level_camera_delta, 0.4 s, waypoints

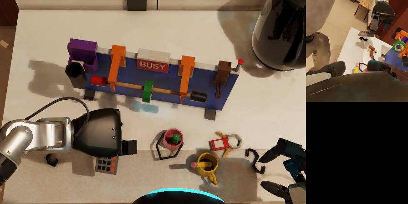R 217 684 163, -95 32 3, -12 -44 89, 34, tips -30 63 127, -28 104 123, -56 44 54. L -69 738 231, 7 96 25, 98 -3 -17, 42, tips 8 60 132, 5 110 136, 43 41 59. Camera 871, 2 92 40, 100 -2 0

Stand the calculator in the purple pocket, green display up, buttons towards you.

R500500500500500500496t500500500i500500500 L458390562555493478486i500500500m500500500
